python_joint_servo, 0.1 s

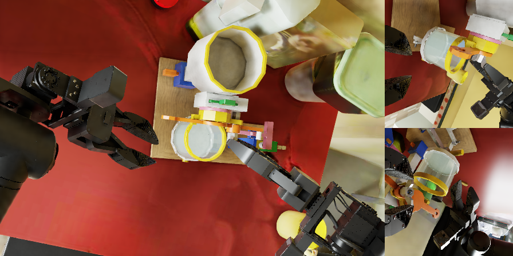R joints 116 -121 -97 -111 47 -17 4, 452 4 198, 34 86 -38, -20 46 87, 43. L joints -16 31 -10 -91 11 34 -90, 399 118 108, -13 -93 -35, -92 -2 40, 35. Camera 366 336 868, 12 -35 -93, 28 -89 37
right.servo_j([2.020, -2.111, -1.686, -1.940, 0.814, -0.297, 0.063])
right.gripper.move(0.043)
left.servo_j([-0.284, 0.537, -0.183, -1.594, 0.185, 0.585, -1.579])
left.gripper.move(0.035)

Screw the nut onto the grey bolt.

right.servo_j([2.078, -2.134, -1.682, -1.827, 0.798, -0.333, -0.156])
right.gripper.move(0.000)
